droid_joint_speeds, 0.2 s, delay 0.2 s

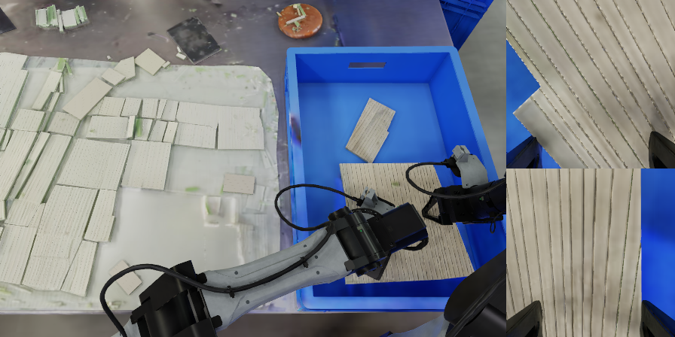R joints -39 105 81 -69 -16 -43, 283 -417 104, 15 24 -96, 9 -97 -23, 63. L joints -68 135 123 -59 -6 -37, 217 -241 89, 22 -25 -94, -51 -85 11, 70. Camera 53 -40 810, 42 -1 -91, -2 -100 0

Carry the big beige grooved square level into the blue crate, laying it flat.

[0.00, 0.10, -0.25, 0.33, 0.02, 0.02, 0.37, 0.02, 0.12, -0.13, 0.10, 0.04, -0.03, 0.28]
